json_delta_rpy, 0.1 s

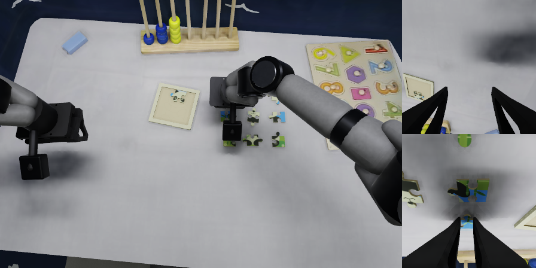R 522 -27 16, 28 1 -96, 1 100 1, 17. L 381 311 124, -1 -17 -98, 0 98 -17, 60. Camera 163 34 777, 33 1 -94, 1 -100 -1

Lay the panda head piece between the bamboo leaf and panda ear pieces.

{"right": {"position": {"x": -0.1, "y": -0.4, "z": 1.6}, "grip": 0.20}}
